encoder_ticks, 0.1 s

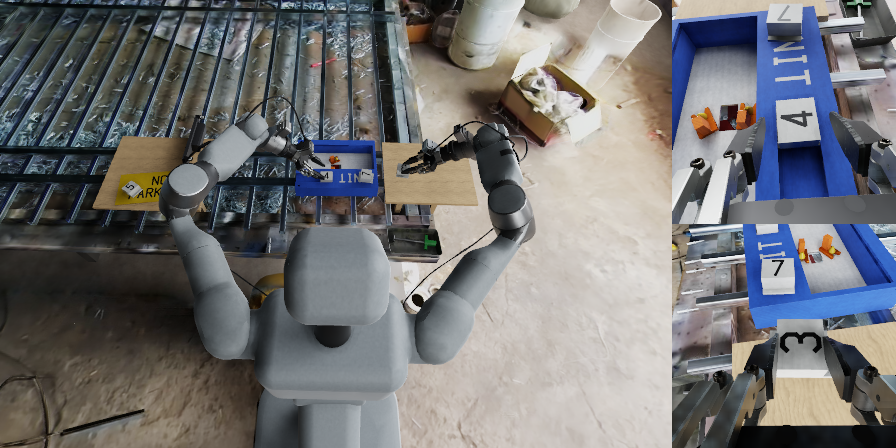R joints 38 51 -101 37 83 10 -82, 647 -246 195, 12 75 -65, 99 -15 0, 38. L joints -37 -63 90 -52 -74 2 65, 639 44 170, 2 -71 -70, -100 -2 0, 52. Camera -197 8 1206, 51 -1 -86, 2 -100 3
2484,2630,904,2465,2996,2160,1116,38,1625,1333,3075,1461,1211,2067,2790,52

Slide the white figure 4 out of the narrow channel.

2484,2630,904,2465,2996,2160,1116,0,1634,1327,3075,1459,1212,2064,2779,52
